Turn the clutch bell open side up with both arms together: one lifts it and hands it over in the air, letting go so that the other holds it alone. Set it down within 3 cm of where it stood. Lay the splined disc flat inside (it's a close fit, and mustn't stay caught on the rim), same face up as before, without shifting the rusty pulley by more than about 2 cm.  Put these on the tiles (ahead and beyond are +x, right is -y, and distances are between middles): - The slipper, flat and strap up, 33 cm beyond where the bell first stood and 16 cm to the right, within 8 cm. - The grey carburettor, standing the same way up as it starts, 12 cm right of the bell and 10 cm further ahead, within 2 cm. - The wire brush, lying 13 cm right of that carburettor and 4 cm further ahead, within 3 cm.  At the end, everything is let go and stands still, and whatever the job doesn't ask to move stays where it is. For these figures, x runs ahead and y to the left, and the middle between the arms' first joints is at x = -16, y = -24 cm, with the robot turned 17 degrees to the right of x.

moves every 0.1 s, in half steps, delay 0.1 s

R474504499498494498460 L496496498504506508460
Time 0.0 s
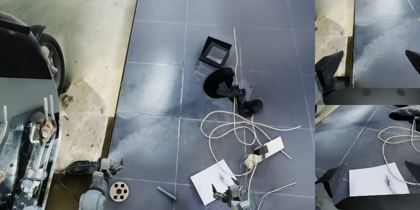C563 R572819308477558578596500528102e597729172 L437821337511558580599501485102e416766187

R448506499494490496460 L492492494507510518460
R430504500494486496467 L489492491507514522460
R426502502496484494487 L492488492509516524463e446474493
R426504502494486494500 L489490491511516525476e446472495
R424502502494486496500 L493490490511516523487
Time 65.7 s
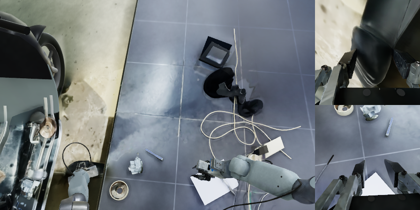C563 R538823317444582512521500598036e623693268 L375911341479589540525545414057e413770261

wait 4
L500502496
hold
L498484496498510496490
L498466496498520494490
L490442505502528492490
L493424522503534490490
L487418523504536492490
L493422516503536490490
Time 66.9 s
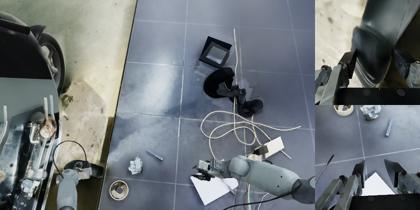C563 R538823317444582512521500598036e623693268 L374898339497592540506540409057e403771246

L497410510501532488490
L495396510497528490490
L501384520499526490490
L507378526499526490490e441462483
L522402535502514498490e459474486
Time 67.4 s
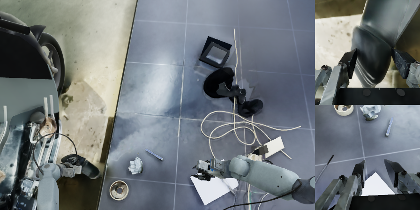C563 R538823317444582512521500598036e623693268 L375874340518592535487537408056e392766238

L537426546504504506490
L561448547504500502490
L553452549506498504490
L549454551506496504490
L551458549506498504490
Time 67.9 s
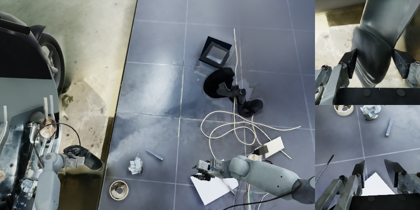C563 R538823317444582512521500598036e623693268 L384861350513592537487539409056e390765237

L553462551506498504490
L557466549504498504490
L561472549504498504490
L561476549504498504490
L562484545504496504490
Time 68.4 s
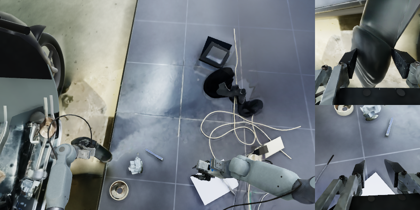C563 R538823317444582512521500598036e623693268 L398855360508592539488540409056e396768242

L562488545504496504490
L566494542e526506533
L564496543502498502490e526504535
L560498541502496504490
L564500539502496504490
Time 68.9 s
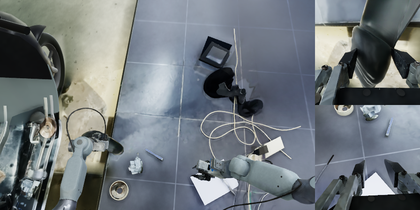C563 R538823317444582512521500598036e623693268 L412854369504591541490541409056e403770249

L562500539504496504490
L562500539
L562500539502498502490
L560498541502496504490
L562500541502496504490
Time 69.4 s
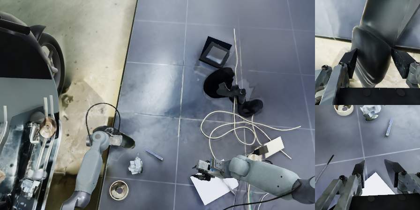C563 R538823317444582512521500598036e623693268 L428856378500591542491542410056e414771258

L562500539502496504490e526490545
L560500539e523486547
L560500539502498504490
L556508535502496504490
L546512530
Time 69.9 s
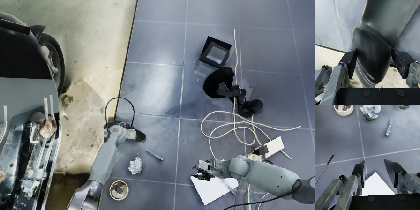C563 R538823317444582512521500598036e623693268 L444857386496590543493543410056e423769268

L527512523502498502490e512484533
L511516513e497486524
L498522506
L496522502
L502516504
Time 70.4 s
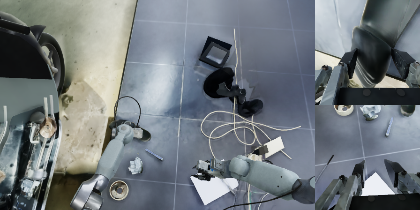C563 R538823317444582512521500598036e623693268 L449862389494590544494544410056e427767274

L504510508
L500506506e489488515
L500506504e487488515
L494506508
L498510506
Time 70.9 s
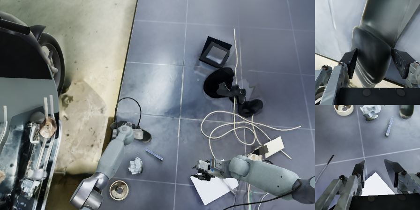C563 R538823317444582512521500598036e623693268 L449866389494590544494544410056e427766276

L502504506
L500498506
L500494506
L502494506
L502494506
L502494506
L500496504
L500496504
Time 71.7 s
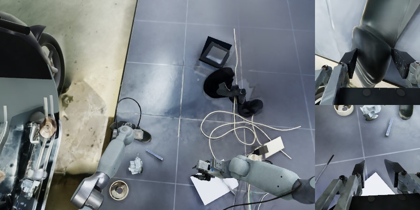C563 R538823317444582512521500598036e623693268 L449867390494590544494544410056e428765277

hold
hold
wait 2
L500500500500500500538
L500500500500500500538
L500500500500500500532
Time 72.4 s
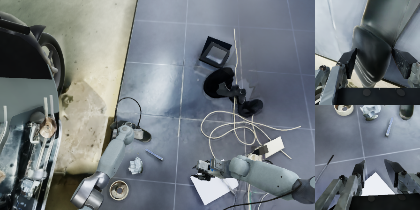C563 R538823317444582512521500598036e623693268 L449867390494589544494544410069e428765277

L500502498500500500514
hold
L500504496
L500504496
hold
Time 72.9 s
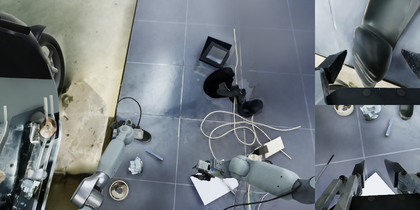C563 R538823317444582512521500598036e623693268 L449867390494589545494544411092e427766276

L501476488
L503450474
L508422464
L512406455
L509402449e430502456
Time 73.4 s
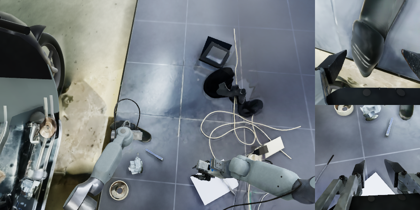C563 R538823317444582512521500598036e623693268 L448856383493590543495543410092e419768270

L507402444e434498458
L505414444
L505422450
L503454474
L506482496e504504492
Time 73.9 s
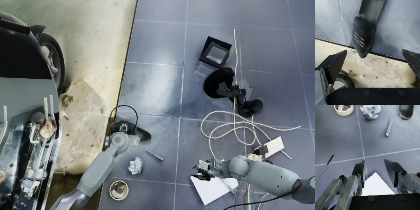C563 R538823317444582512521500598036e623693268 L448835369494589545494544411092e405767260

Le510506495
hold
hold
hold
hold
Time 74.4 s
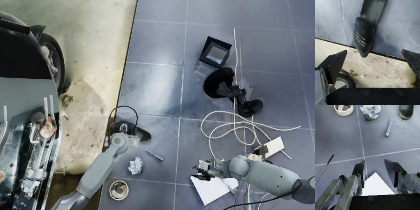C563 R538823317444582512521500598036e623693268 L448835369494589545494544411092e405768259

hold
hold
hold
hold
hold
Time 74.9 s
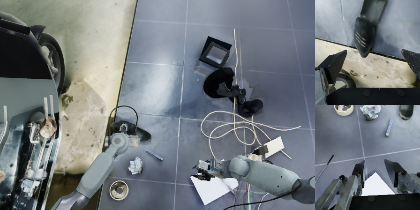C563 R538823317444582512521500598036e623693268 L448835369494589545494544411092e405768259

hold
hold
hold
hold
hold
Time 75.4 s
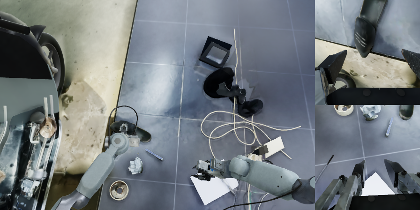C563 R538823317444582512521500598036e623693268 L448835369494589545494544411092e405768259

done
